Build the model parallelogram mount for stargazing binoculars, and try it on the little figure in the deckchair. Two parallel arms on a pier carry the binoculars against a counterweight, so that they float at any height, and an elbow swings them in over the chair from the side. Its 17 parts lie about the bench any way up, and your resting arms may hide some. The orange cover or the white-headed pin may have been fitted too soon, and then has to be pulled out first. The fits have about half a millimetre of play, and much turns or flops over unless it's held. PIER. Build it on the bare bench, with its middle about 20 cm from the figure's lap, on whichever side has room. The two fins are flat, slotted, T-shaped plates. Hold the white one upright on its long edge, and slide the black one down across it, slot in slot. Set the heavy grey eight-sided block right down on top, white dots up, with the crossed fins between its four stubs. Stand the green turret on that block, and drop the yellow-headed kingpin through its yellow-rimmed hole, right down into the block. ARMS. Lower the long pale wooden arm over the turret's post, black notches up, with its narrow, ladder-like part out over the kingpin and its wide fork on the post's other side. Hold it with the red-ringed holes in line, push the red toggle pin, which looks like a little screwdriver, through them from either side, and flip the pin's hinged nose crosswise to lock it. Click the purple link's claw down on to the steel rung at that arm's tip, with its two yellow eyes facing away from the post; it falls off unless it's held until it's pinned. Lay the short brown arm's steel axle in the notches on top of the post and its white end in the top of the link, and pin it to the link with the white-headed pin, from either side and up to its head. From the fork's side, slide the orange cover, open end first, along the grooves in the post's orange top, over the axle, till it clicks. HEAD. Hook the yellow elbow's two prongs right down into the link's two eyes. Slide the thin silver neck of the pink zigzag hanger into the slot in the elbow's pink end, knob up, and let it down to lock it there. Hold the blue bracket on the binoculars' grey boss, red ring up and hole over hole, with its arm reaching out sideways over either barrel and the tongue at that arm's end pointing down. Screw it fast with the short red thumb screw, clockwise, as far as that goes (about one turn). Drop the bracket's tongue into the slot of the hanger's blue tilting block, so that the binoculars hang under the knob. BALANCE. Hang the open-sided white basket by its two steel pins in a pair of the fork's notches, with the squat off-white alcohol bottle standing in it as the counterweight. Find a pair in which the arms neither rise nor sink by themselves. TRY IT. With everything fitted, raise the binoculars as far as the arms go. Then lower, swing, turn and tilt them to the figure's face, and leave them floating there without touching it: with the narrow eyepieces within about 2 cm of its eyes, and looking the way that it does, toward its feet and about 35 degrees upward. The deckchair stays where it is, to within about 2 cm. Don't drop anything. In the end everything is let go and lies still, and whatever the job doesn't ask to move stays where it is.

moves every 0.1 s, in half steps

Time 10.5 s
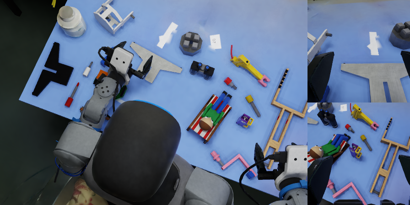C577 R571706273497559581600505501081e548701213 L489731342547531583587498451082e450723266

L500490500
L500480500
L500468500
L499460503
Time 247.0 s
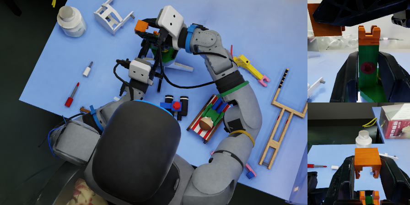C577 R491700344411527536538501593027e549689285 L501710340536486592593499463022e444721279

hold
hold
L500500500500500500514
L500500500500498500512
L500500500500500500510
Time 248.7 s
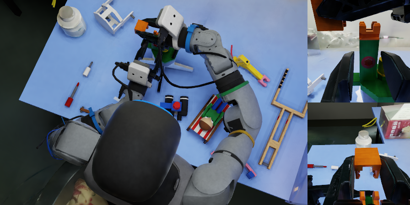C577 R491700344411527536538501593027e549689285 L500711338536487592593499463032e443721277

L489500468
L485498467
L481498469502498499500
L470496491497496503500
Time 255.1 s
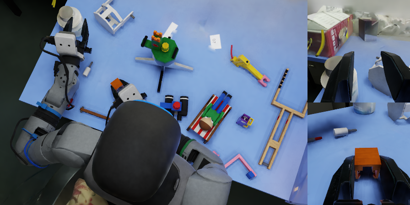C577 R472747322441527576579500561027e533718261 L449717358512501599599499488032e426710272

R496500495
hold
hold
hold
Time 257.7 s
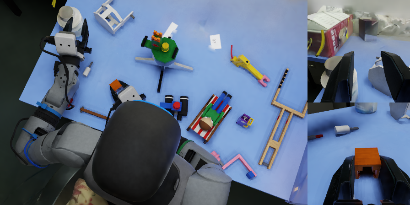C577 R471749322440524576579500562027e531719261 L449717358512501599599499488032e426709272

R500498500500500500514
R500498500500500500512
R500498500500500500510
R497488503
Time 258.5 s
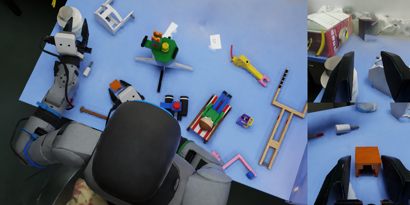C577 R471750321440525576578500562037e531719261 L449717358512501599599499488032e426709272

hold
hold
hold
R505492496500500500512
R509484490500500500512
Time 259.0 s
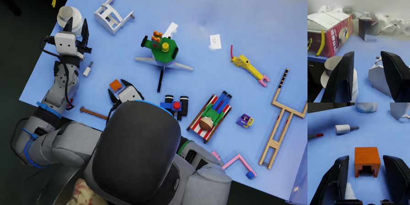C577 R472749321440525576578499562045e532718260 L449717358512501599599499488032e426709272

R511476483500500500507
R510474480
R519468481496502501500
R528462482494506502500
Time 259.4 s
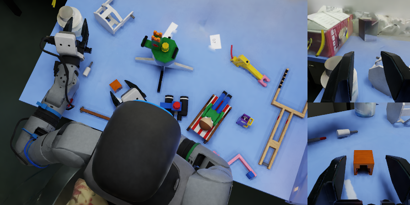C577 R475744319440525576579499562049e538718258 L449717358512501599599499488032e426709272

R551450493489514504500
R567440505485522505500
R590432516479532505500
R600428521477536506500
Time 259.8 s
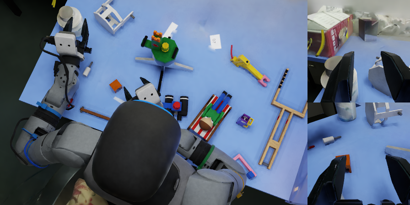C577 R487735320451532581587505550049e546715256 L449717358512501599599499488032e426709272

R613434516475538507500
R618440510475538507500
R623452500477538506500
R628462492476538504500
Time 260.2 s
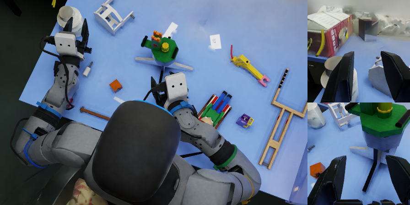C577 R508725321470543585595514527049e555711253 L449717358512501599599499488032e426709272

R631472482478538503500
R631474476478538503500
R629482469482536504500
R627484463484534503500
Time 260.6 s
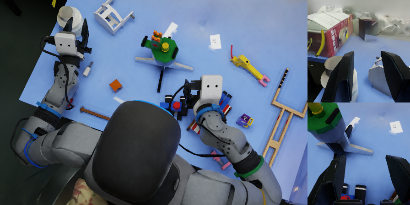C577 R531723316489555583599516503049e563702244 L449717358512501599599499488032e426709272

R627488457486534503500e540420425
R624488455487532500500e530412426
R620492450491532499500
R618494449493530498500
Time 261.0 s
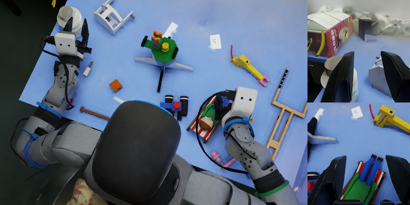C577 R551725305503564576597516482049e567689230 L449717358512501599599499488032e426709272

R620498444496528493500
R620498444496526489500
R616508443497524486500
R616514443496520482500
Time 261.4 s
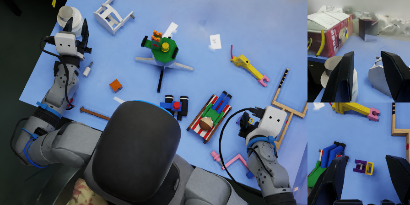C577 R569730292516570570593513466049e564680219 L449717358512501599599499488032e426709272

R603528444495516480500
R591536444494514481500
R573538454494510483500
R559538457493508486500
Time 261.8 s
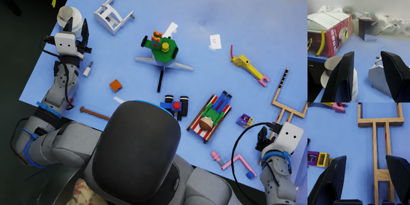C577 R581736284526570566591506458049e561681215 L449717358512501599599499488032e426709272

R543530466492506488500
R533520474495504491500
R525508485496502493500
R518502490498502494500
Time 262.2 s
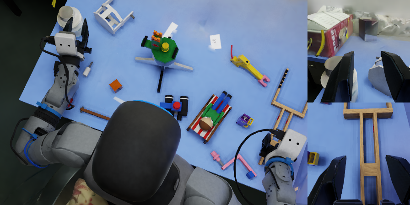C577 R585740280530570564590502456049e560682214 L449717358512501599599499488032e426709272

R513498495
R513496495
R513496494
R513496494
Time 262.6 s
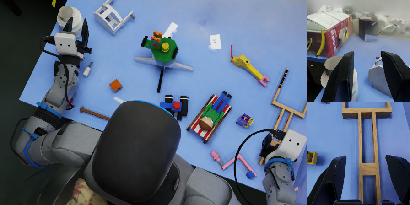C577 R585740280530571564590502456049e560682214 L449717358512501599599499488032e426709272

R510496499
R506496500
R504498499
hold
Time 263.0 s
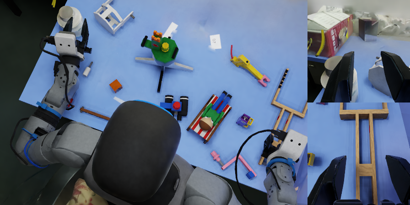C577 R586740280531570564590500456049e560682215 L449717358512501599599499488032e426709272

hold
hold
R504508505
R505516509
R507532514
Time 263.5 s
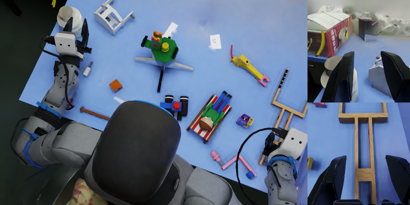C577 R588740281532569565590500456049e561684216 L449717358512501599599499488032e426709272

R507544514500500500500
R509548514
R506546511
R506538511
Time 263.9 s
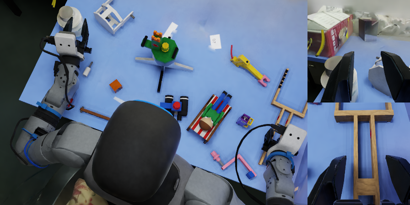C577 R590747285532569565590500456049e561690219 L449717358512501599599499488032e426709272

R503534509
R502526506
R499520504
R497512503
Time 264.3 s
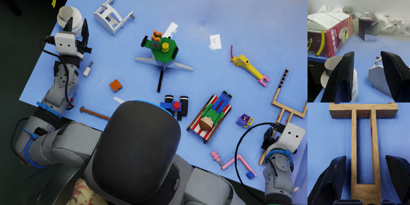C577 R590751286532569564590499456049e561693221 L449717358512501599599499488032e426709272

R497506503
R495502504
R495500504
R495500504
R495500504
R495500504
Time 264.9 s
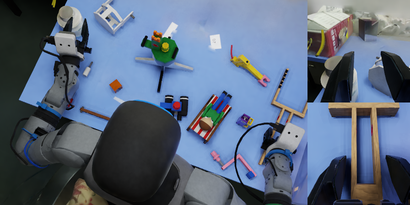C577 R590752286532570564590499456049e561694222 L449717358512501599599499488032e426709272

R497500503
hold
hold
hold
hold
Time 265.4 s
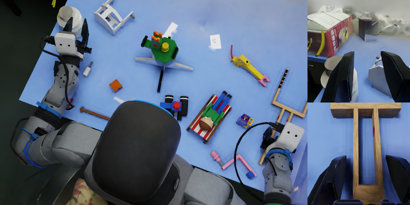C577 R590751286532569565590500456049e561694222 L449717358512501599599499488032e426709272

R500500500500500500460
R500500500500500500460
R500500500500500500464
R500500500500500500468
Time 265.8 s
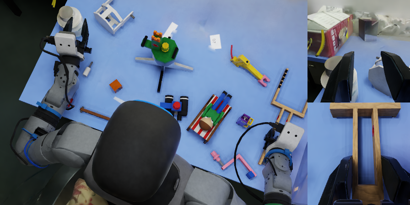C577 R590751286532569565590500456032e561694222 L449717358512501599599499488032e426709272

R500500500500500500468
R500500500500500500468
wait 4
R500490500 L507496489500506500500
R500478500 L514490478502510499500
R500466500 L532476457506522498500
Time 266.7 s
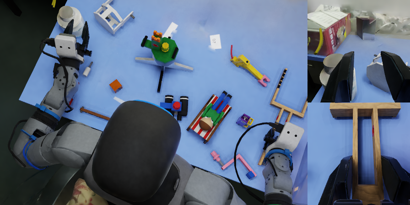C577 R590750286531570565590499457032e562692221 L451717356515502599599499485032e425708270

R503460503 L544462443509530497500
R496452514504496501490 L559450420513540494500
R489444523507492502490 L569440406514546493500
R476428546511482502490 L575434398516552492500
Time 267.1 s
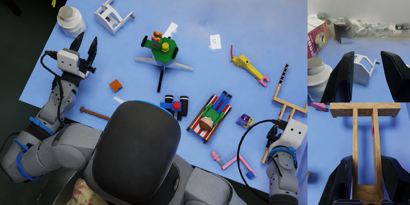C577 R589742288529569567592500460032e563687221 L460710342538497593593497462032e422702261

R464418563516472505490 L577434398516554492500
R453412579521464506490 L573436403516550492500
R447410586521460506490 L568442409514546493500
R437412587521456506490 L556452422513538494500
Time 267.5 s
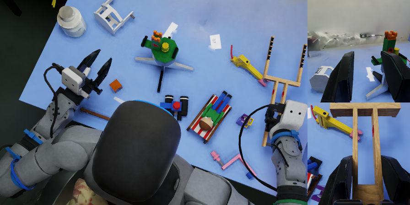C577 R581727302511560579598506481032e567683225 L471701326562488578578497437032e420695254

R432418585519454506490 L547462433511532494500
R425426578517454507490 L533474453507522496500
R422434575513452506490 L524484464503516497500
R418442570510450505490 L512494481499508498500
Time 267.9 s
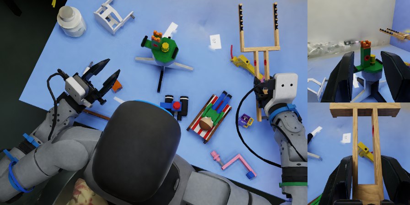C577 R567712318484550585599509513032e570682235 L477696318571483568569500428032e419692252

R415448567508450504490 L507500489
R409458561504448501490 L502502495
R406460558504446499490 L502504495
R401466551503444497490 L502504495
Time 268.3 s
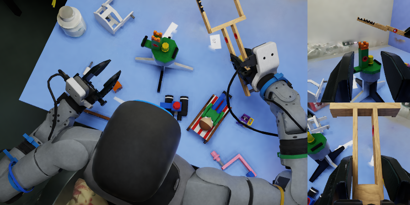C577 R549702330455544578588509546032e572683250 L477695318572483568568500427032e419692252

R398470548502442495490 L501504496e494488506
R390478538499440492490 L501502496e492488509
R386484533498440488490
R392500518497444486490
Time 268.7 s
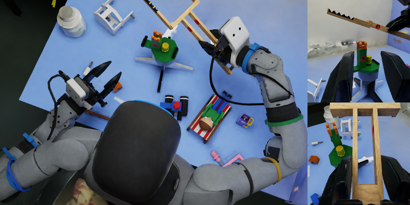C577 R528697337431545556565505576032e568681267 L477695317572483567568499427032e419690253

R400510509497448484490
R420516500497458486490
R432514500500464487490
R453508499501476491490
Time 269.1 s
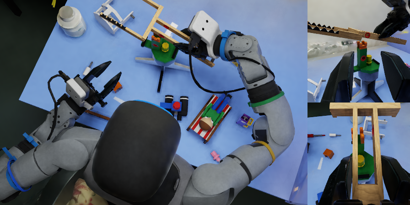C577 R513701337422552536544503590032e562680277 L477696317572483567568499427032e418690253

R465502502502482495490 Le492490513
R484494503503492497490 Le492490513
R491490505
R498486505
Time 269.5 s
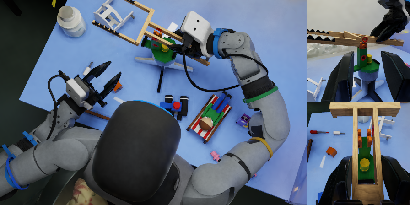C577 R510702337421553531539503592032e560680280 L477696317572484568568499427032e418689254

R498486505
R497486503
R498486505
R497488503
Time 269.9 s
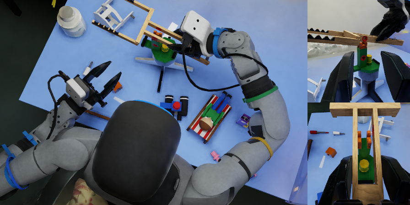C577 R510701337422553532539502592032e560680280 L477696317572484568568499427032e418689254

R499490503
R499494503
hold
hold
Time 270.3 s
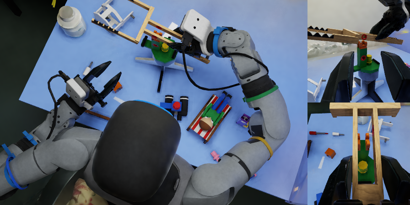C577 R510701337422553532539501592032e560680280 L477696317572484567568499427032e418689255

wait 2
R499502498
R499504498501498502490
R501506496
R501510496503496501490
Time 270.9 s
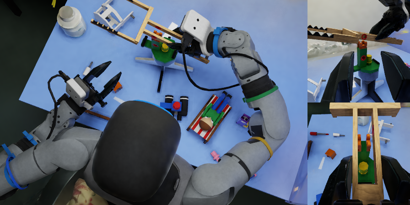C577 R510701337421552532538501593032e560680280 L477696317572484567568499427032e418689255

R501508497
R501506497
R501506497
R502506499
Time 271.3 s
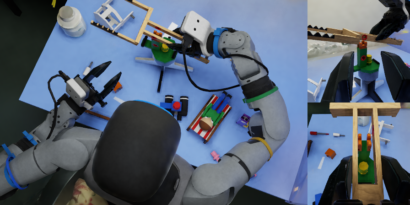C577 R510701337420551532537500593032e560680280 L477696317572484567568499427032e418689255

R502506499
R502506499
R501504497
hold
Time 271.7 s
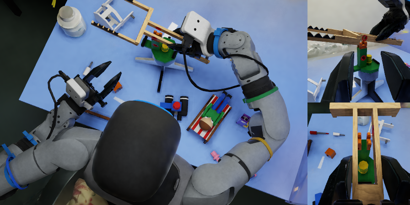C577 R510701337420551532537500593032e560681279 L477696317572484567568499427032e418689255

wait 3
R502504499
R502506499
R502508499500502500490
R501506502
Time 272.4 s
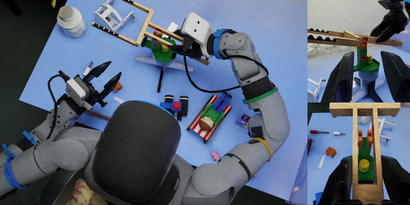C577 R510703337420552532537501593032e560681279 L477696317572484567568499427032e418689255

R500506500
R500508500
R498508501
R498508501
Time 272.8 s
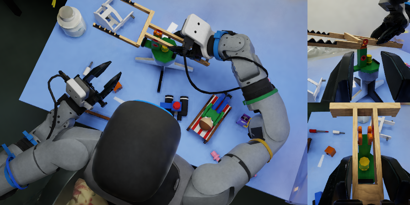C577 R511704336421552532538501593032e561682279 L477696317572484567568499427032e418689255

R498508501
R498508501
R498506501
R498506501
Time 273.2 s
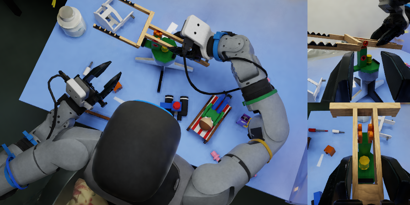C577 R511705336421552532538500593032e561682279 L477696317572484567568499427032e418689255

R499508503
R499510503
R499508503
R498506501
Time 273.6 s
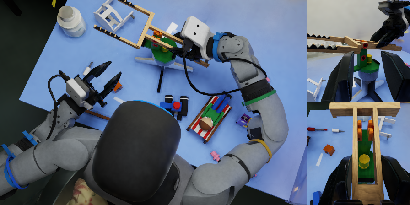C577 R511706336421552532538500593032e560683279 L477696317572484567568499427032e418689255

R498506501
R498508501
R496508501
R496508501
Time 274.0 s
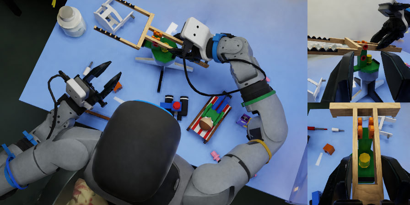C577 R511708336421552532537500593032e560684278 L477696317572484567568499427032e418689255

R498508501
R498508501
R498508501
R498508501
